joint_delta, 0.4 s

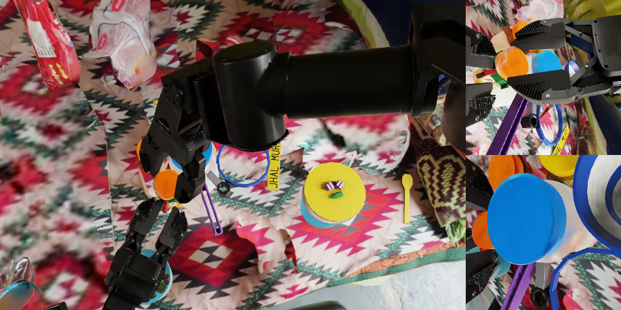R joints -88 -20 102 -91 148 -26 -56, 393 73 145, -24 35 -91, -84 -55 1, 51. L joints -25 67 -80 -133 35 10 40, 351 84 128, 79 -45 -42, -58 -77 -26, 18. Camera 158 6 865, 34 -8 -94, -23 -97 0

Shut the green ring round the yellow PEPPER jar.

R500500500500500500500459 L504507501494501497498501
